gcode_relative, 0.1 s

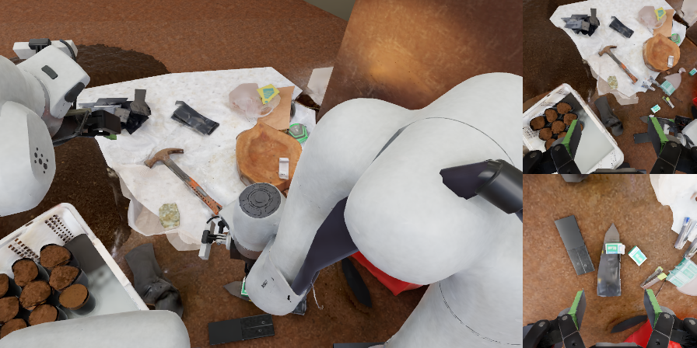R 253 26 211, 6 5 -100, 99 -12 5, 78. L 347 302 588, 49 -2 -87, 4 -100 5, 88. Camera -111 17 1144, 55 -2 -83, -3 -100 0

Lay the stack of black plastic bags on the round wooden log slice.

T1 G91 G1 X-13.1 Y8.9 Z-20.8 A-0.7 B0.5 C2.7 S78.2
